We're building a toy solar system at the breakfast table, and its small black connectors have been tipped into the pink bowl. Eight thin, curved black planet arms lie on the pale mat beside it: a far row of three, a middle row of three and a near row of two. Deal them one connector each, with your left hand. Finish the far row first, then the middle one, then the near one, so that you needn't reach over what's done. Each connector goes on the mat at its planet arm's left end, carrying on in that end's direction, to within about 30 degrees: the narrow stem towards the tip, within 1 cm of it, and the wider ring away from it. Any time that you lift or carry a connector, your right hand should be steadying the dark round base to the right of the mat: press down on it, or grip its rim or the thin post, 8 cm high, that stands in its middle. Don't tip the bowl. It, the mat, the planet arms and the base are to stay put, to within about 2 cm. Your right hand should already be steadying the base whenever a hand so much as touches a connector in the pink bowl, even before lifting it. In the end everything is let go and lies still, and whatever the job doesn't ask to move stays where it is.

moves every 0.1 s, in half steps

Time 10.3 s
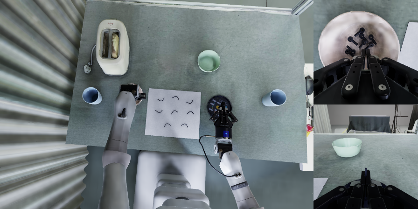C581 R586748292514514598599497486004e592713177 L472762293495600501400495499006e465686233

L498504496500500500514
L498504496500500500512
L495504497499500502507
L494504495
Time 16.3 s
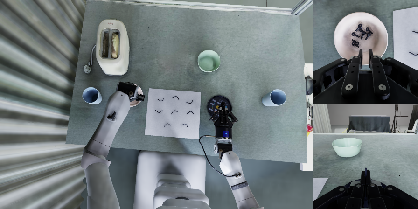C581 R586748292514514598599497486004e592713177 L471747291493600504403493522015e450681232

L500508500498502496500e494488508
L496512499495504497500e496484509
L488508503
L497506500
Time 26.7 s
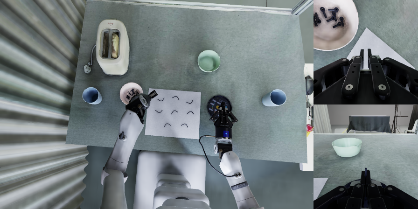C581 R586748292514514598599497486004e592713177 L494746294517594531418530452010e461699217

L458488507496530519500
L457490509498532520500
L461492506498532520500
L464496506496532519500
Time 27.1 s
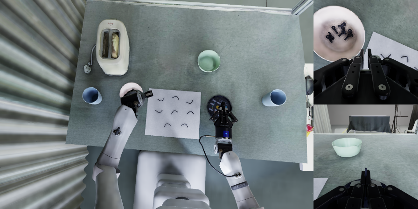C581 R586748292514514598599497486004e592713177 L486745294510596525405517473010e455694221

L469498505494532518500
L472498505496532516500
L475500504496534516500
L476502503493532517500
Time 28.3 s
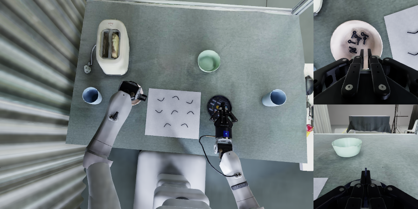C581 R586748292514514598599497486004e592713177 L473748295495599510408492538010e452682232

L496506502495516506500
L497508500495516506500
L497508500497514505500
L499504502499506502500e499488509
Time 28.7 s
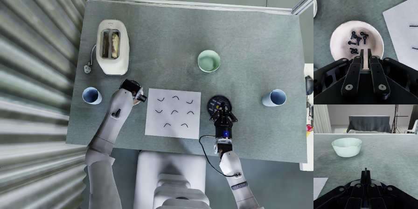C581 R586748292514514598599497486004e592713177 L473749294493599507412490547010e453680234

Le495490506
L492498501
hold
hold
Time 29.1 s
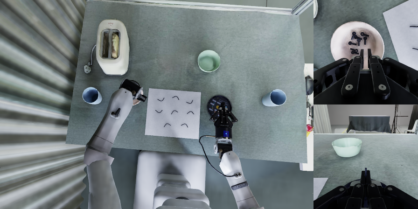C581 R586748292514514598599497486004e592713177 L472749295493599508412490547010e453679235

hold
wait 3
L500522500
L499538502
L501534498
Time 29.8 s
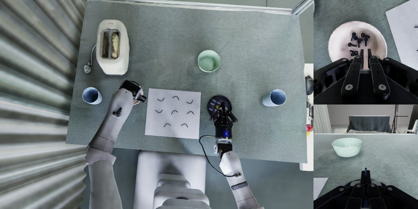C581 R586748292514514598599497486004e592713177 L472753295493599508412490547010e455680235

L503528500
L502526501
L502520501
L500512503
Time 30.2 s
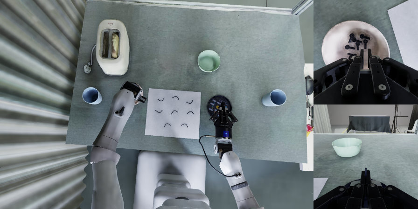C581 R586748292514514598599497486004e592713177 L471758295493599507412490547010e458681235

L502510501
L502510501
L502512501
L502508501
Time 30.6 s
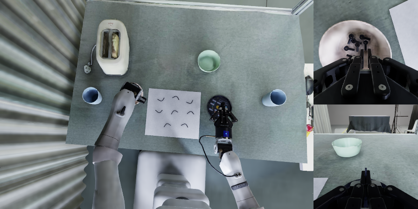C581 R586748292514514598599497486004e592713177 L471761295493599507412490547010e459681236

L503506502
L502508504
L503506502
hold
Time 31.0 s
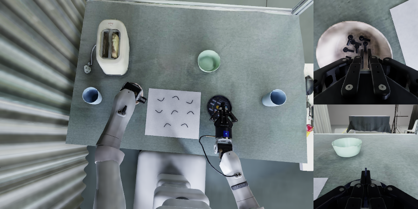C581 R586748292514514598599497486004e592713177 L471762295492599507412490547010e461681236

L502500501500502500495
L502500501500502500495
L502500501500500500495
hold
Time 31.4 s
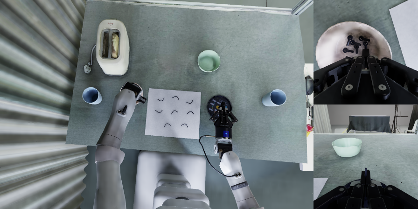C581 R586748292514514598599497486004e592713177 L472762295493599507412490547004e461680236

hold
hold
L500500500500500500508
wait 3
L500490500
L500480500
L498462499
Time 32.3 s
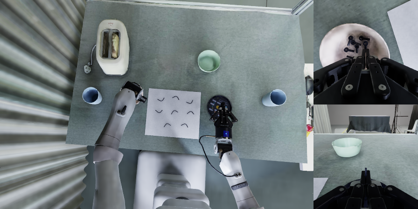C581 R586748292514514598599497486004e592713177 L472758295492599507413490548004e459680236

L499450494
L501454498505484496500
L504464498509470491500
L512472494507466490500
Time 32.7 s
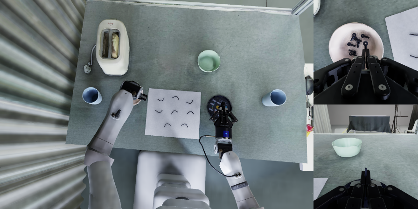C581 R586748292514514598599497486004e592713177 L474749295495599511406491534004e453681233

L520476492505466489500
L529484491507466487500
L531490491507466487500
L534498490505466489500
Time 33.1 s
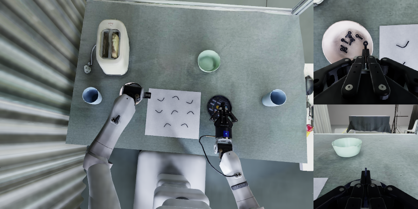C581 R586748292514514598599497486004e592713177 L481746295499599516400498508004e452685230

L540502489505466486500
L541508490505466486500
L539512491505468486500e512518487
L539514491503468485500e515520486
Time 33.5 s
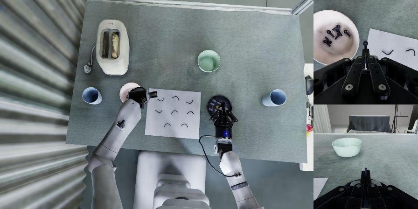C581 R586748292514514598599497486004e592713177 L490747294505598520402509482004e455689227

L534516490503468485500
L537520490503468482500
L535522488502466484500
L531522491500466483500
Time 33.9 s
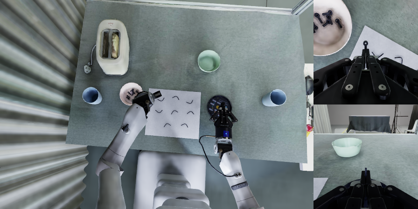C581 R586748292514514598599497486004e592713177 L497750294510596525411520459004e461695223

L529522491501468481500e549536466
L521522491501468481500e551536463
L523524489500466480500
L517520493500466480500
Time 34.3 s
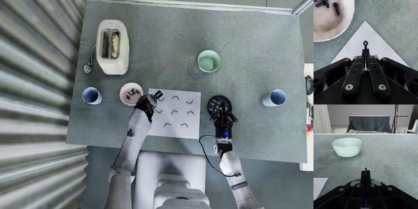C581 R586748292514514598599497486004e592713177 L502753294515594530427532439004e470700217

L515518493498468479500
L510518493498468479500
L509516494498468479500
L507516493498474482500
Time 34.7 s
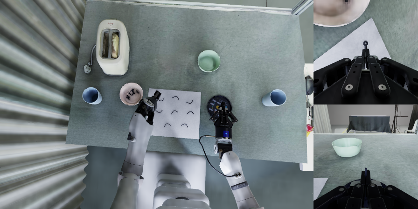C581 R586748292514514598599497486004e592713177 L504756295521591534448540425004e477703212

L506516495499480484500e537508482
L504516498499490492500e529502491
L508514499
L505510503
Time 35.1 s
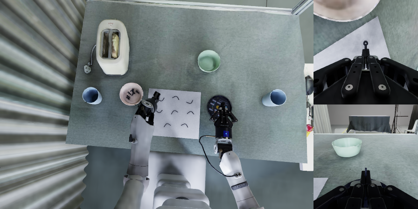C581 R586748292514514598599497486004e592713177 L504758295524591535455542421004e482704211

L502506504
L503506502
L503508502
L503504502
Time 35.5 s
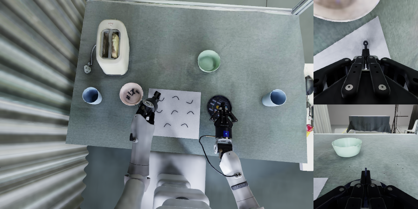C581 R586748292514514598599497486004e592713177 L505760295524591535455542421004e482703211

hold
hold
hold
hold
L500500500500500500515
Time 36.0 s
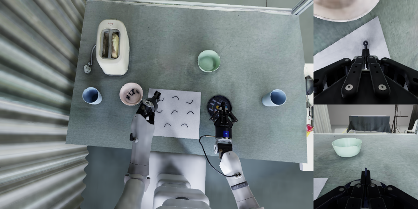C581 R586748292514514598599497486004e592713177 L505760295524591535455542421006e482703211

L500498500500500500515
L496488495500500500510
L494480491
L480460493495500504500
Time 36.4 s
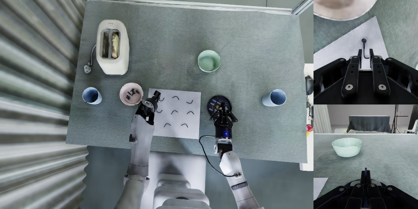C581 R586748292514514598599497486004e592713177 L504756294523591534455541421017e482704211

L471442496491498506500
L463440508491498506500
L458454507489498505500
L448468507489498505500
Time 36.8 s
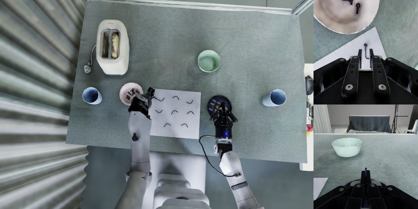C581 R586748292514514598599497486004e592713177 L496747294519595527453532418017e483701215

L448478507489498505500
L451486507490498507500
L457490506490498507500
L463494503490498507500
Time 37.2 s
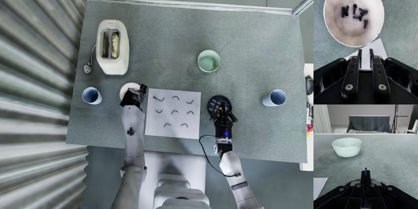C581 R586748292514514598599497486004e592713177 L487744295514597519453523415017e479698221

L465496504489498509500
L470498503490498507500
L470498503490498507500
L472502502488498506500e508480523
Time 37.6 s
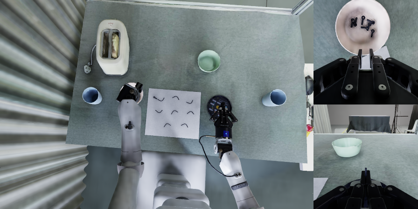C581 R586748292514514598599497486004e592713177 L480745295508599511453513413017e477695225

L473502503488498506500e514478525
L494500501494500501500
L493502503495500504500
L487508501492498504500
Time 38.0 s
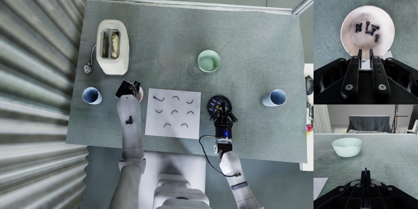C581 R586748292514514598599497486004e592713177 L477746295505600505453507412017e479692228

L483506503494498505500
L489502502e515488510
L493504500497500500500e519490508
L503508500497500498500
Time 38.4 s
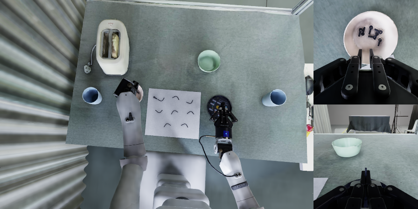C581 R586748292514514598599497486004e592713177 L475747295503600502453503412017e480689230

L496508502496500502500
L494508501
L494504501
L496502499
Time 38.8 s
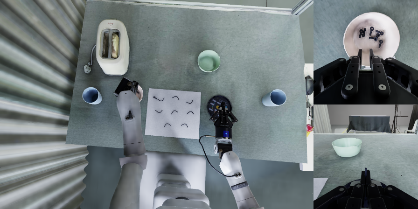C581 R586748292514514598599497486004e592713177 L475748295502600501453502412017e480688231

Le509494504
Le509494504
L504500501
hold
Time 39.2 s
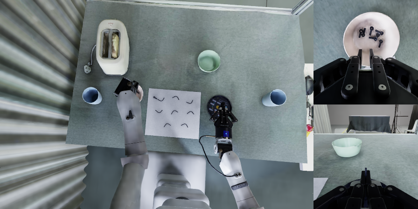C581 R586748292514514598599497486004e592713177 L475748295503600501453502412017e481688231

L496500499
hold
hold
hold
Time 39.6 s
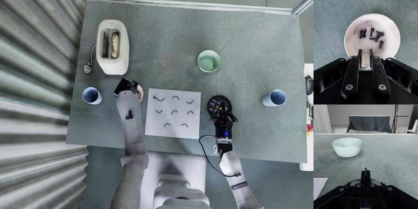C581 R586748292514514598599497486004e592713177 L474749295502600500453501412017e481688232

hold
hold
L500526503499498502500
L502548504
L506532499
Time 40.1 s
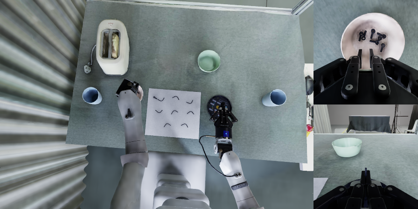C581 R586748292514514598599497486004e592713177 L475754296501600500454501411017e481686233

L502524501
L500532503
L500520500
L500512500
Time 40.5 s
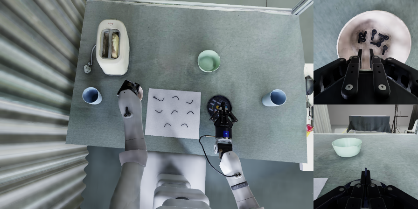C581 R586748292514514598599497486004e592713177 L475759296501600500454501411017e480685234

L499514502
L500514500
L499510502
L499506502
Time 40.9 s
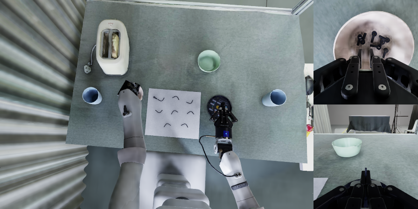C581 R586748292514514598599497486004e592713177 L475762296501600500454501411018e479683236

hold
L500504497
L499504494
L499502492
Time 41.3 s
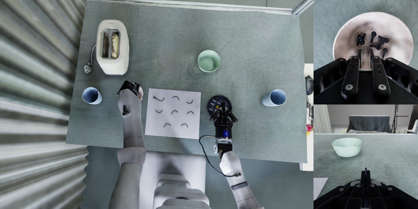C581 R586748292514514598599497486004e592713177 L475762296502600501454501411018e479683235

L498504489
L499504487
L499504484
L500504490
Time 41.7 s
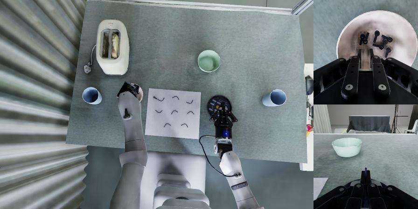C581 R586748292514514598599497486004e592713177 L474762295502600501454501411018e480686233

L500504490
L499504487
L500500490
L500496493
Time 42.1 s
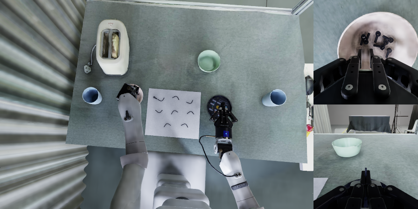C581 R586748292514514598599497486004e592713177 L474761293502600500454501411018e481688231

hold
hold
hold
hold
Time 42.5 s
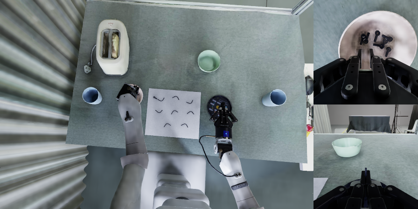C581 R586748292514514598599497486004e592713177 L474761293502600500454501411018e481688231

L502502504
L504502508
L499498509
L492498504
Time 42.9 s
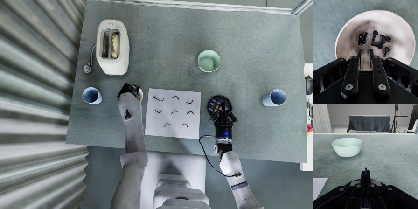C581 R586748292514514598599497486004e592713177 L474762294502600500454500411018e480687232

L487500505
L487500505
L485498504
L486498502
